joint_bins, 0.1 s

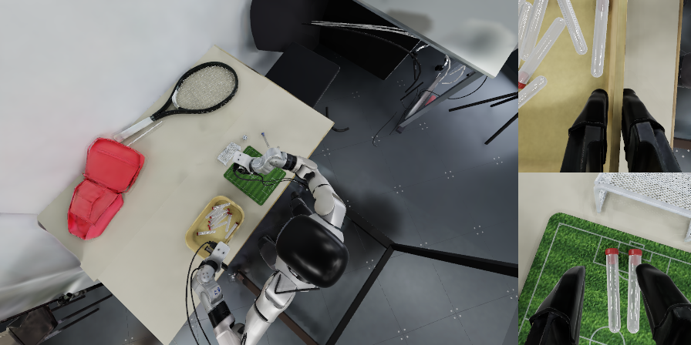R joints -54 -38 17 3 81 72 -37, 366 -111 56, 59 19 -78, 30 -95 0, 38. L joints -3 82 -5 -15 -23 7 -61, 210 190 50, 12 -54 -83, -99 -8 -9, 5. Camera 162 23 880, 15 -19 -97, -79 -61 0

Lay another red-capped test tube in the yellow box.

128 128 128 128 128 128 128 122 128 128 128 128 128 128 128 0
